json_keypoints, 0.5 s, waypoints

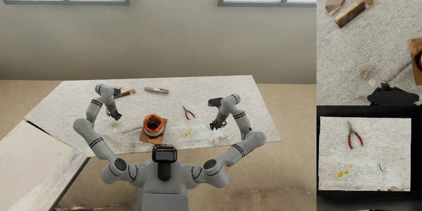R 325 -338 121, 0 0 -100, 18 -98 0, 22. L 380 320 128, 0 -1 -100, -30 -95 0, 3. Camera -189 27 1196, 54 1 -84, 2 -100 0
{"right": {"points": [325.4, -337.5, 240.7, 321.8, -317.0, 120.6, 329.1, -358.5, 120.7]}, "left": {"points": [379.7, 320.7, 248.1, 376.7, 308.9, 128.1, 383.8, 331.2, 128.1]}}

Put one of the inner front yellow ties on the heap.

{"right": {"points": [325.5, -337.6, 241.0, 322.0, -317.8, 120.9, 329.2, -358.1, 121.0]}, "left": {"points": [392.0, 365.6, 169.0, 390.1, 356.0, 49.0, 394.0, 375.6, 49.1]}}
